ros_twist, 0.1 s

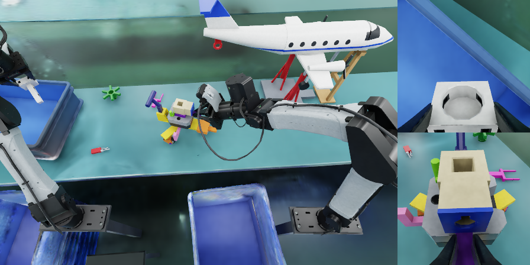R 317 9 136, 24 84 -49, 96 -27 0, 14. L 432 624 173, 20 11 -97, 59 -80 3, 48. Camera -85 -3 714, 49 1 -87, 1 -100 -1

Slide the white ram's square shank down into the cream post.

right_twist: {linear: {x: 0.003, y: -0.004, z: 0.001}, angular: {x: 0.00, y: 0.00, z: 0.00}}
right_gripper: {position: 0.000}
left_twist: {linear: {x: 0.059, y: -0.111, z: 0.057}, angular: {x: 0.19, y: -0.16, z: -0.26}}
left_gripper: {position: 0.036}
